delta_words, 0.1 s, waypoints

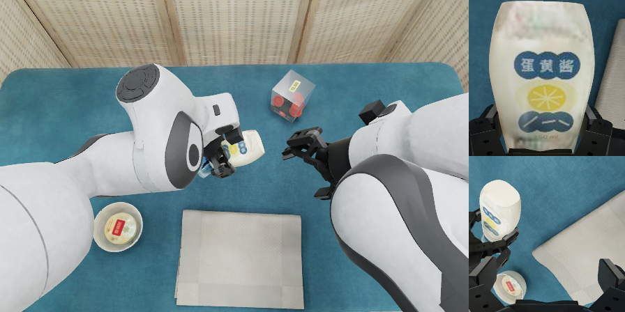R 125 550 189, -40 90 16, 65 41 -64, 85. L -13 689 280, 36 93 5, 24 -4 -97, 58. Camera 863, 1 93 38, 100 -1 0

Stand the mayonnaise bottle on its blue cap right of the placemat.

R left 18 down 7 away 17 tipaway 4 ccw 11 tipleft 5 L right 7 up 16 near 37 tipaway 2 cw 2 tipright 7 close 39
